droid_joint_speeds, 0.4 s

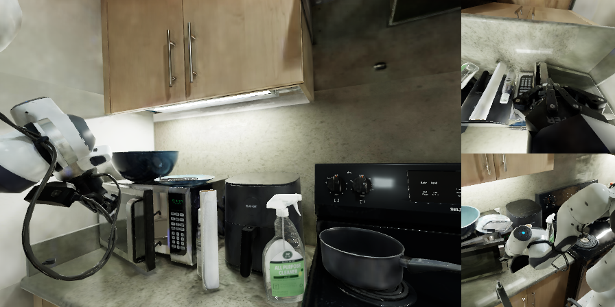R joints -13 -13 44 -149 -36 166 67, 461 264 217, 54 0 -84, 0 100 0, 0. Camera 6 -292 391, 93 38 0, 38 -92 -3

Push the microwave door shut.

[-0.13, 0.13, 0.06, 0.11, -0.16, -0.02, 0.06, 0.99]
